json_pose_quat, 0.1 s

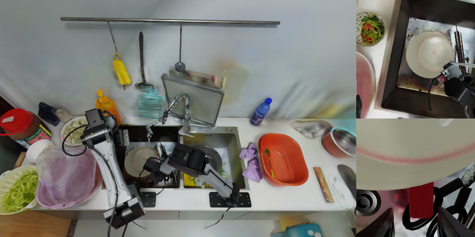R 170 142 49, 21 20 -96, 72 -69 1, 42. L 190 305 448, 39 8 -92, 21 -98 0, 98. Camera -185 41 1178, 56 -2 -83, 0 -100 2
{"right": {"position": [0.170, 0.142, 0.049], "rotation": [0.050, -0.910, -0.388, -0.136], "gripper": 0.042}, "left": {"position": [0.190, 0.305, 0.448], "rotation": [0.021, -0.973, -0.102, -0.204], "gripper": 0.098}}

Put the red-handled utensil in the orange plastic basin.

{"right": {"position": [0.177, 0.144, 0.041], "rotation": [0.053, -0.908, -0.392, -0.137]}}
